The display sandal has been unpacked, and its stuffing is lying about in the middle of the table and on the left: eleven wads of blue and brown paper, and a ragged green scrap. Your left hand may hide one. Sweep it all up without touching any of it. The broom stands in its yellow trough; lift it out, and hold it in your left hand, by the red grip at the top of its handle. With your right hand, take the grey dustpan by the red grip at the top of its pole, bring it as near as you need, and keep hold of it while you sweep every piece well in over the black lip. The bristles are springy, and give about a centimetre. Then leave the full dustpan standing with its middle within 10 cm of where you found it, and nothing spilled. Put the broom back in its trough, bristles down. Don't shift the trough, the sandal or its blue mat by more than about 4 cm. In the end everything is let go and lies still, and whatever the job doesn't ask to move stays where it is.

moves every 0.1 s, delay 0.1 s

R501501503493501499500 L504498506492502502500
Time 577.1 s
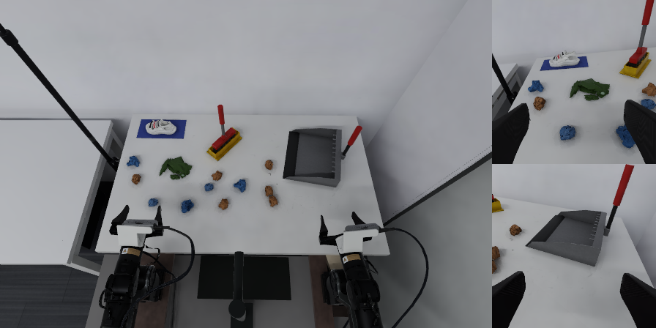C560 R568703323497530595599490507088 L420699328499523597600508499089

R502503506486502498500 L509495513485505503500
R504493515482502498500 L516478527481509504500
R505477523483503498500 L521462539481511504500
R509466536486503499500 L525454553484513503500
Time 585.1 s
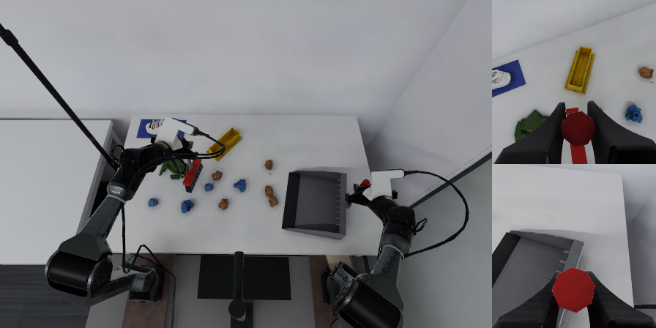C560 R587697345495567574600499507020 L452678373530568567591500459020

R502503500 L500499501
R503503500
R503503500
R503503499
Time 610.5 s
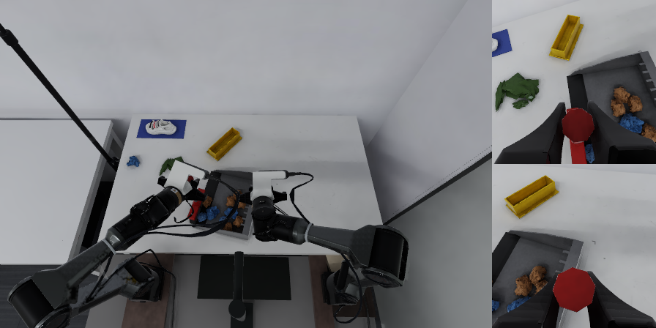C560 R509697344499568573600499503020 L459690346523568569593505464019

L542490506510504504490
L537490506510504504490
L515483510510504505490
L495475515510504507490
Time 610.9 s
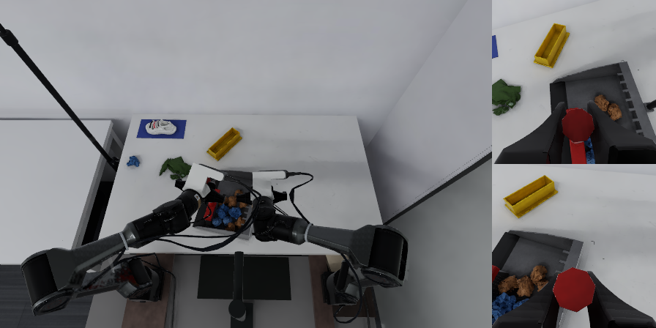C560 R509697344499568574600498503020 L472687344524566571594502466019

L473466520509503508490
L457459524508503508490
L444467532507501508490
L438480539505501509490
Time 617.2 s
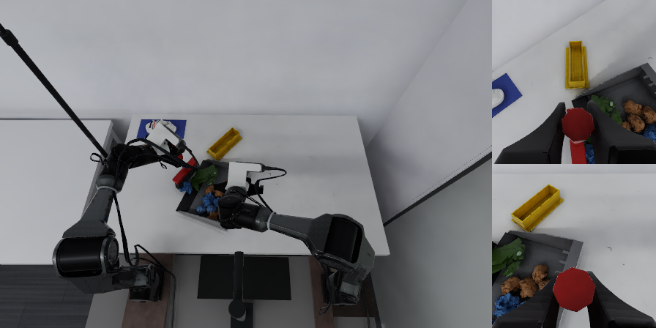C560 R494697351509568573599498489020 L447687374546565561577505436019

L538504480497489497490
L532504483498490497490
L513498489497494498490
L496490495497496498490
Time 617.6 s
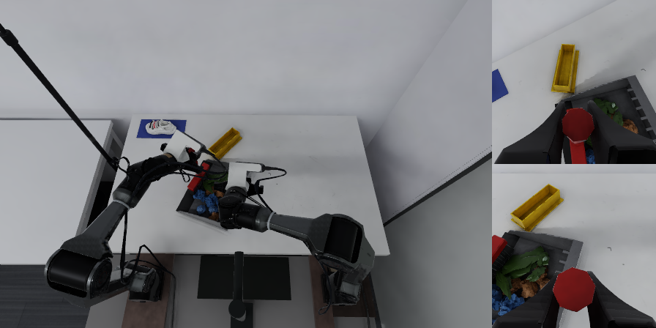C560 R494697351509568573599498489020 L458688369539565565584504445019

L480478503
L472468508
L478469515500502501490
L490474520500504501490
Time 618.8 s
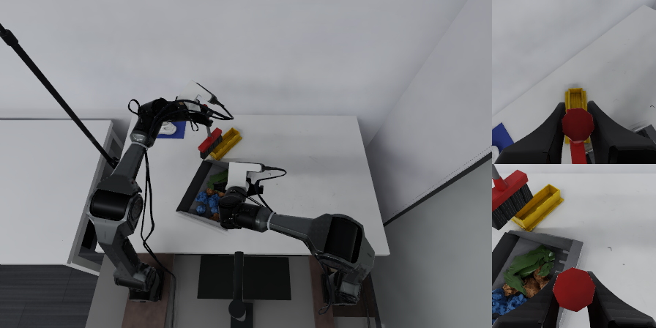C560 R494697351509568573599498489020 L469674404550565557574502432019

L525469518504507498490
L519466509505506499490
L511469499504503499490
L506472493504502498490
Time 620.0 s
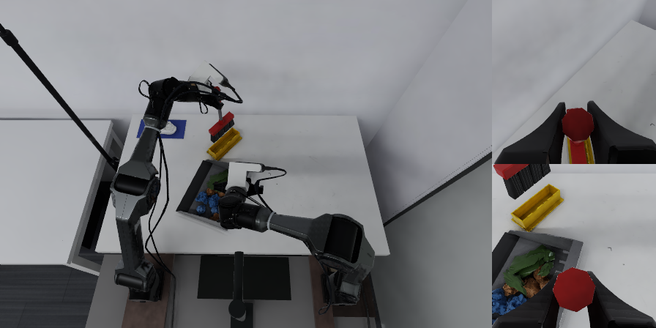C560 R494697351509568573599498489020 L478666413556562555568504426019

L501502502
L501503502
L501501502
hold
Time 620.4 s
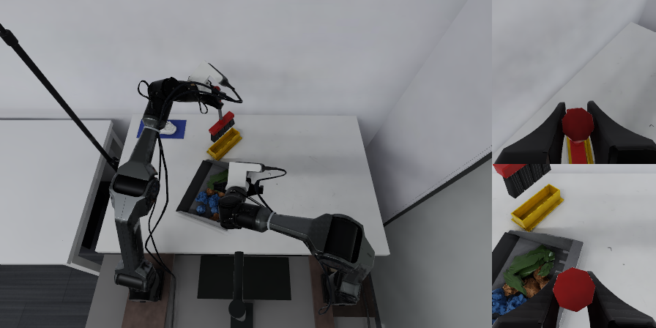C560 R494697351509568573599498489020 L478665413556561555568504427019

hold
hold
hold
hold
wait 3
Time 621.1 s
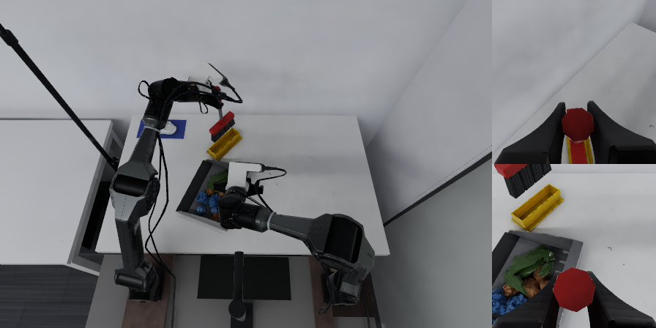C560 R494697351509568573599498489020 L478666413556562555568504427019

hold
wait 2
R506488499504500506490 L500507501498500501490
R511477497507500512490 L501516503497500501490
R525477492507500513490 L501524504495500501490
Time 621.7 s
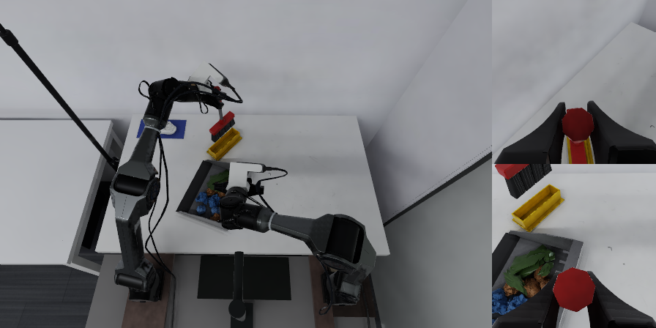C560 R495696351507567574599501490020 L478666413556562555568504427019

R536481488506500512490 L501530505495500501490
R547489485504500508490 L501529504495500501490
R554496483503501504490 L501526502497500501490
R558501486502501501490 L501521500
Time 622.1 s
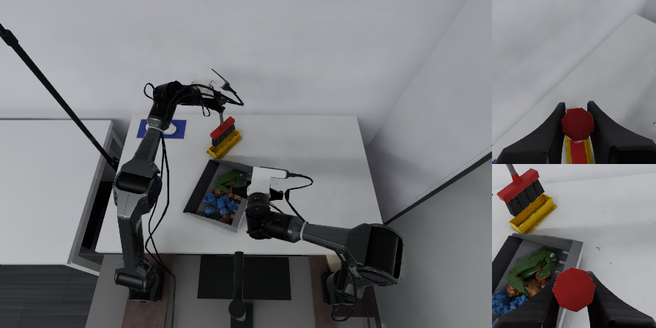C560 R509692345501564576599510491020 L478674415555564553568502427019

R560503490501501500490 L501518499
R560503499500500501490 L501516498
R560503505 L500514498
R557504514498499501490 L500513497
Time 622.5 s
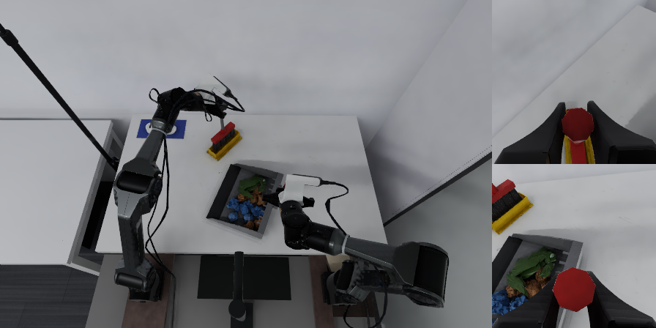C560 R533692342500564577599510491020 L478683415555566552568501427019

R553506520497499503490 L500512496
R548503531499498505490 L500511496
R542500541501498509490 L501511496
R541493552505500510490 L501508495499501500526
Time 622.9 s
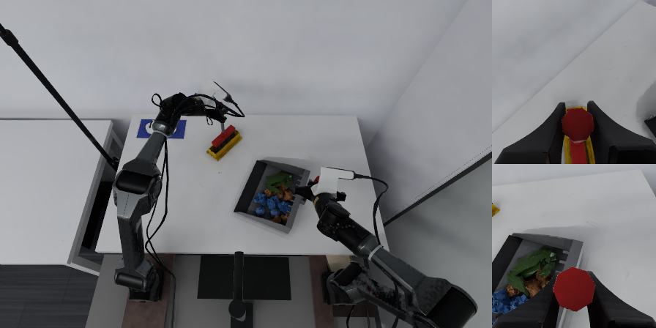C560 R554694347504567574599509487020 L478687416555565553568501427019

R537487557509500510490 L500506495498501500526
R524484550511501509490 L500503494498502500520
R528480555513504509490 L500504492497502501521
R520479547512505509490 L499504492497502501518
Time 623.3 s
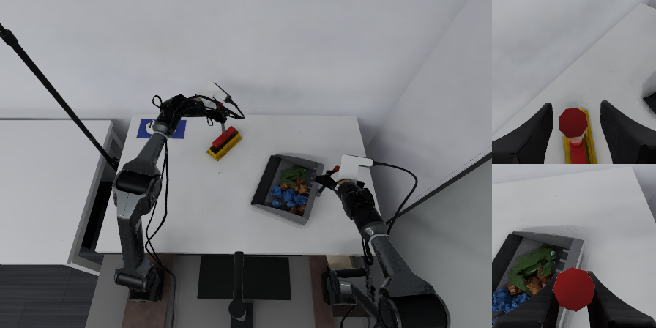C560 R567697357501570572599511488020 L479688416556564554568502427049

R533479554513508507490 L498504492497501501508
R541478557512508505490 L493502486497501501511
R549476560511507502490 L487500481497501501511
R545474555511505500490 L478495475497501501518
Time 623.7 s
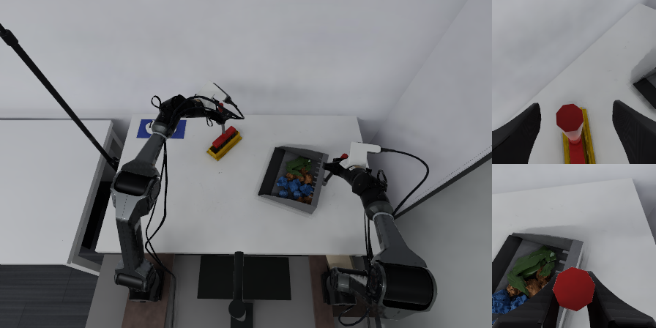C560 R577695371498568573599511493020 L478687413556564553568502426072

R540474549510505501490 L471491472498501501514
R530475539509505502490 L467491470497501501510
R523475531509506504490 L468494469496501501500
R515478522509508506490 L475501473495501501500
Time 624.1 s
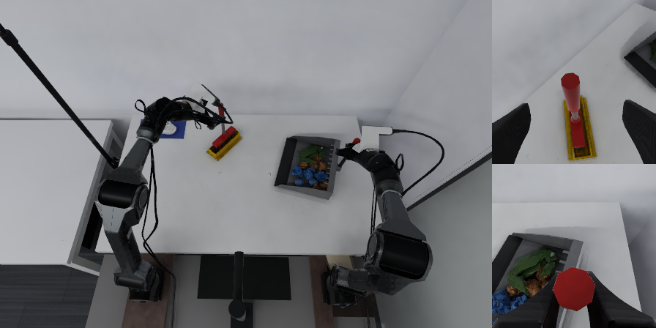C560 R586692380499567574600504498020 L470680407555563555568504427088

R510481517509509508490 L482507478495501501500
R508482515509509509490 L490511485494502500500
R507482514509509508490 L496514491494502500500
R508481514509510508490 L499515493494502500500
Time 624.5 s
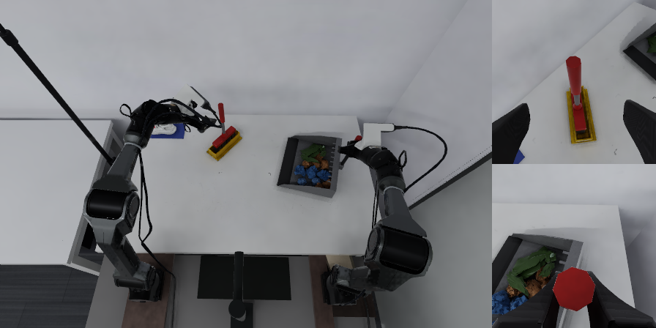C560 R587692381498567574600503500020 L464677402555563555568504427088

R508481514509510508490 L499515494494502500500
R505489514507509506490 L499514494494502500500
R502499512504508504490 L499514494494502500500
R497509510501505501490 L500513496495501500500
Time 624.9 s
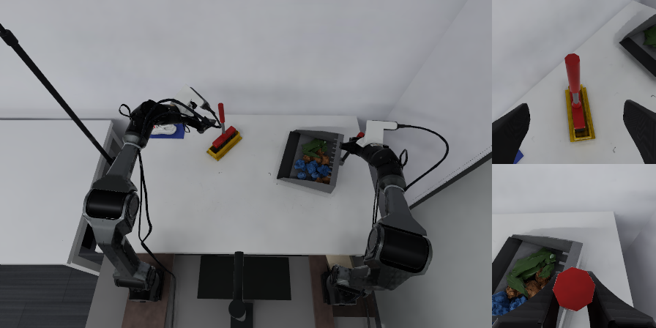C560 R589690384501564577600506494020 L463678401555564554568503427088

R493513508500503499490 L500510498497501500500
R491515506499502498490 L500507499
R492516505499503498490 L500505500
R493514505499503498490 L500504500
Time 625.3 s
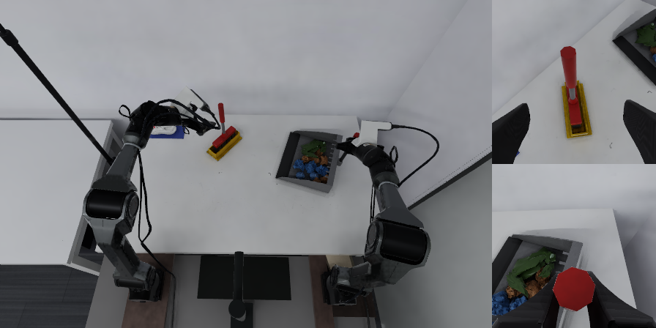C560 R587696386504567574600502492020 L463680400556565552567502426088

R494512505500503498490 L500503500
R496509504501502498526
R498508502501501498526
R499508499500500499537
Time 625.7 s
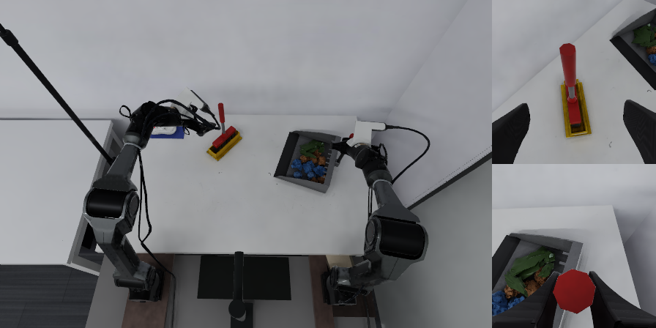C560 R586697387507566575599501489033 L463680400556565551567501426088

R498510497499499499521
R498507488498499499519
R497504480498499499511
R496498468499499499518
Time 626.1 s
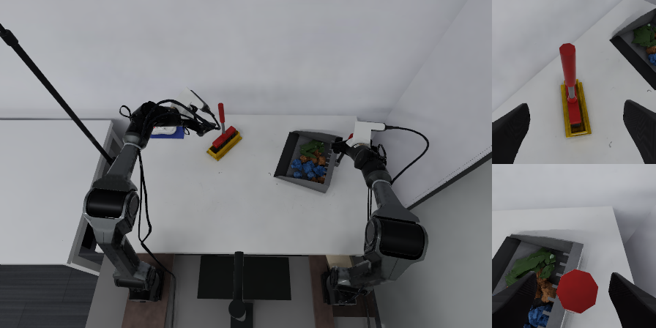C560 R585697387507566575599501489069 L463681400556565551567501426088

R496493460499499499514
R496492456498500499510
R496493456497500499505
R497498463497500500500
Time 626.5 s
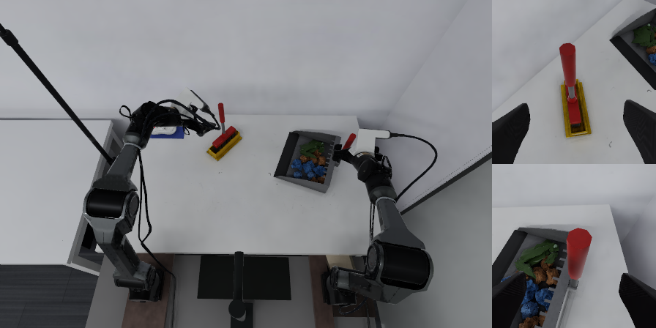C560 R584690375508564576599501490087 L463681400556565551567501426088

R498503471496499500500
R499509483496499500500
R499512491496499499500
R499514495496499500500
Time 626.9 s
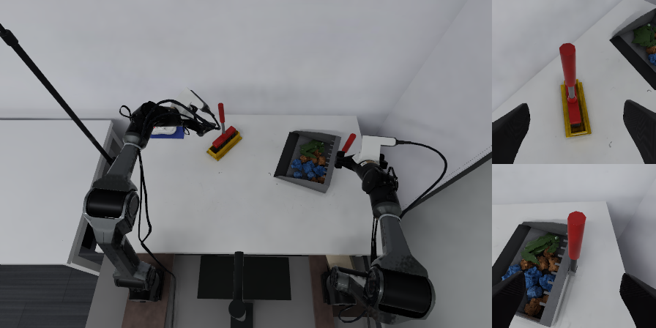C560 R583686368508564576599501489088 L463681400556565551567501426088

R499514496497499500500
R499514496497499500500
R499514497497499500500
R500510498
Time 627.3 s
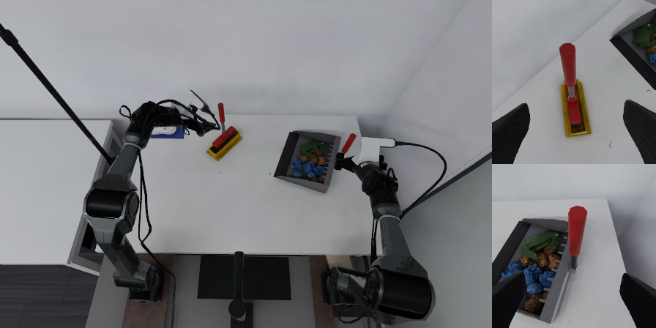C560 R583688366507565575600500490088 L463681400556565551567501426088

R500506500
R500504501
R501503501
R500502501
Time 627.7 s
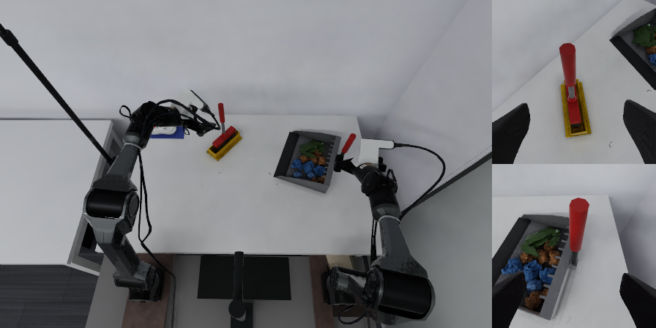C560 R583689366507566575600500490088 L463681400556565551567501426088

R500502501
hold
hold
hold
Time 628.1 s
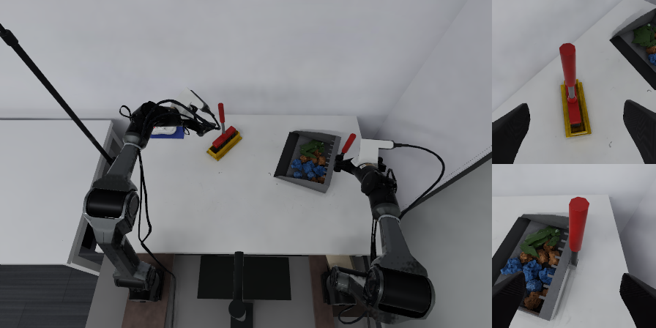C560 R583690366507566575600500490088 L463681400556565551567501426088

hold
hold
hold
hold
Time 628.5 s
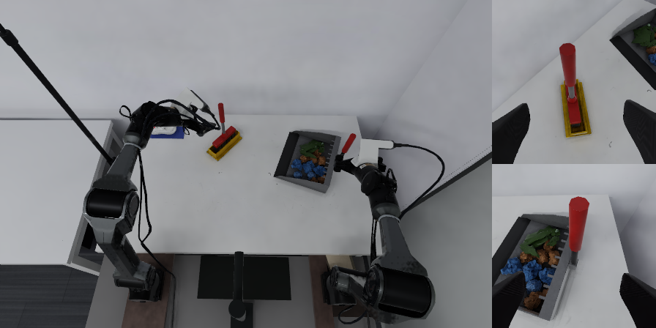C560 R583690366507566575600500490088 L463681400556565551567501426088

hold
hold
hold
hold
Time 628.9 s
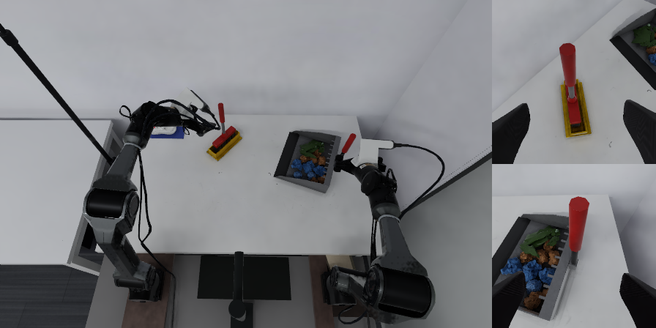C560 R583690366507566575600500490088 L463681400556565551567501426088

hold
hold
hold
hold
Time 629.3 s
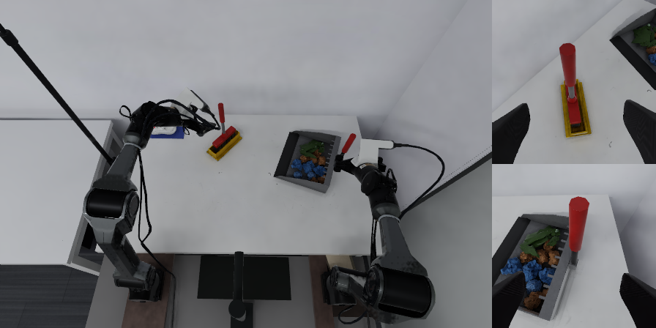C560 R583690366507566575600500490088 L463681400556565551567501426088

done
